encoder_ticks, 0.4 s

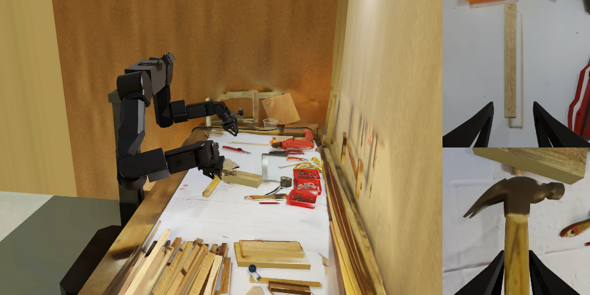R joints -11 44 15 -104 -46 60 69, 338 -233 93, 22 41 -89, 97 -15 17, 28. L joints -7 -36 18 97 40 -16 -67, 358 449 61, 54 -6 -84, -10 -100 1, 45. Camera 539 -1823 807, -11 93 -34, 99 12 0
1920,2553,2219,862,1528,2729,2830,28,1963,1634,2256,3147,2508,1861,1291,45

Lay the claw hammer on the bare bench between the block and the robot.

1910,2520,2309,780,1515,2713,2866,0,1963,1634,2256,3147,2508,1861,1291,45
